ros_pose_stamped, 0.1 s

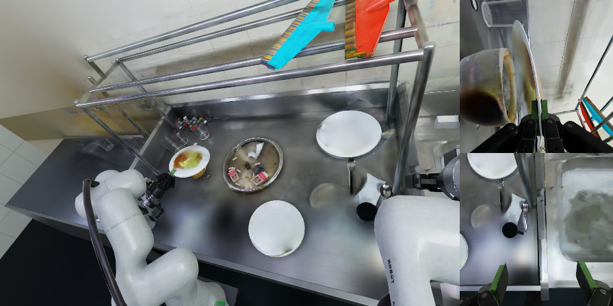R 346 -356 402, 48 1 -88, 2 -100 0, 88. L 508 685 131, 88 -45 16, -18 1 98, 6. Camera 0 -205 959, 53 49 -69, 30 -87 -39
right_pose: {position: {x: 0.3462, y: -0.3561, z: 0.4024}, orientation: {x: -0.968, y: -0.012, z: -0.249, w: 0.001}}
right_gripper: {position: 0.0876}
left_pose: {position: {x: 0.5085, y: 0.6850, z: 0.1308}, orientation: {x: 0.562, y: 0.319, z: 0.420, w: 0.637}}
left_gripper: {position: 0.0058}

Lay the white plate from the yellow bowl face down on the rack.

left_pose: {position: {x: 0.5104, y: 0.6858, z: 0.1925}, orientation: {x: 0.514, y: 0.303, z: 0.444, w: 0.669}}
left_gripper: {position: 0.0002}
